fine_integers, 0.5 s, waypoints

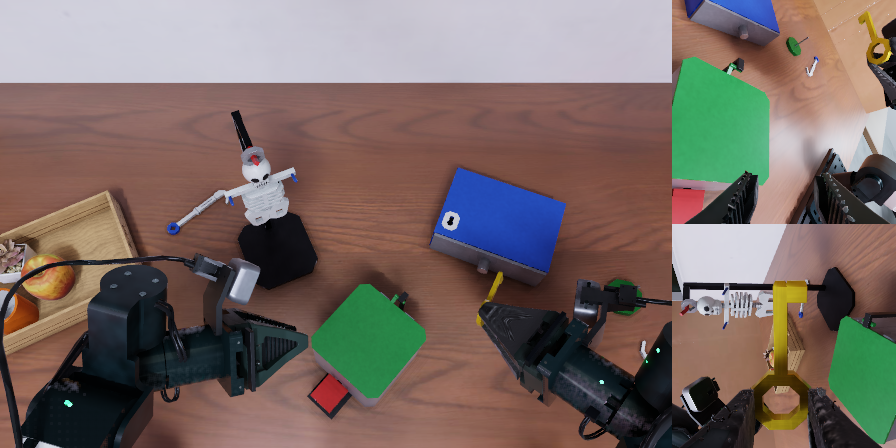R 237 -167 238, 67 67 -32, -15 -30 -94, 27. L 225 51 214, 26 -88 -40, -48 -47 74, 22. Camera 74 -4 803, 44 1 -90, 0 -100 -1
23669,-16733,23848,-18304,6454,-5988,2692,22478,5091,21362,19970,-3500,5910,2240

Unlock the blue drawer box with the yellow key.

20520,-9216,25638,-16197,2716,-4201,1404,21891,3375,27351,16490,-2432,1678,2698
